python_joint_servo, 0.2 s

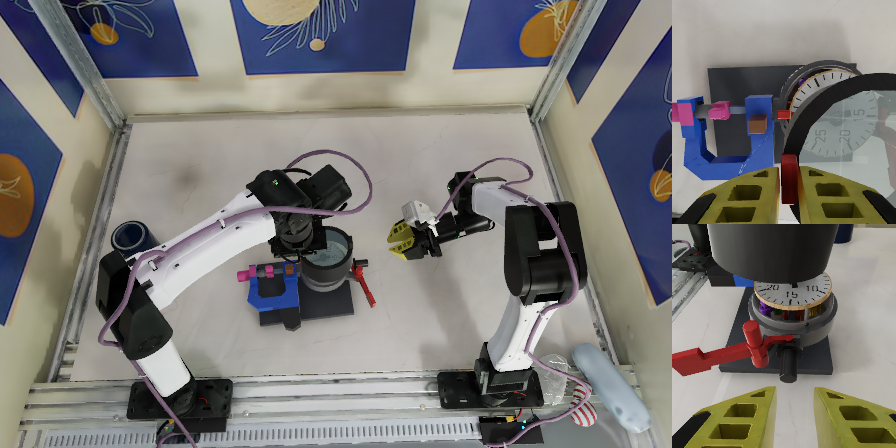R joints 4 105 62 -56 -69 -99, 274 -128 124, -13 93 -35, 99 13 -1, 17. L joints -52 98 94 -78 -12 -56, 238 60 196, 25 2 -97, 9 -100 0, 8. Camera -175 -7 977, 51 0 -86, -3 -100 -1
right.servo_j([0.072, 1.833, 1.079, -0.982, -1.205, -1.730])
right.gripper.move(0.017)
left.servo_j([-0.904, 1.702, 1.646, -1.357, -0.206, -0.971])
left.gripper.move(0.008)

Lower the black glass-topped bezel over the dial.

left.servo_j([-0.916, 1.657, 1.587, -1.294, -0.315, -0.946])
left.gripper.move(0.000)
